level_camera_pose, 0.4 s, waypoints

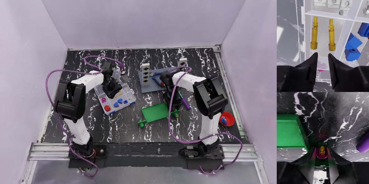R 190 917 419, 7 98 -17, 95 -1 32, 25. L -186 906 517, 22 96 15, 58 0 -82, 22. Camera 939, -2 86 51, 100 2 0
R547729355507598483595499532025 L454726379522596515558500418022

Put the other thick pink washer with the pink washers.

R547729356507598483595499532016 L453720379522596515558499418022
